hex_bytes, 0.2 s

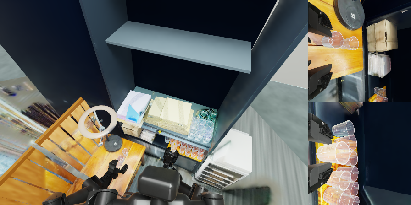R 194 1339 548, 39 34 86, 91 -1 -41, 45. L -243 1308 423, 29 60 74, 93 2 -38, 68. Camera 1397, 1 78 63, 100 -2 0

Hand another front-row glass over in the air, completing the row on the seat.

8107616CE9067FC7A797299EA2481D7107638D82B0
